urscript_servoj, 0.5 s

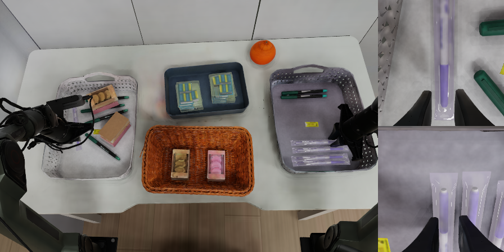R joints -23 113 -58 14 44 54, 293 -397 26, -1 18 -98, -100 0 1, 15. L joints 17 107 -54 0 29 4, 334 396 39, 16 4 -99, 21 -98 -1, 17. Camera -2 1 864, 40 4 -92, -3 -100 -6
servoj([-0.4053, 1.9686, -1.0044, 0.2523, 0.7641, 0.9485]) # right
rq_move(217) # right
servoj([0.3009, 1.8750, -0.9442, -0.0016, 0.5056, 0.0700]) # left
rq_move(211) # left

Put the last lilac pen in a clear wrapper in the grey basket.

servoj([-0.4209, 1.8084, -1.1085, 0.1978, 1.0053, 1.0126]) # right
servoj([0.3019, 1.9427, -0.9274, -0.0068, 0.4162, 0.0669]) # left
rq_move(213) # left
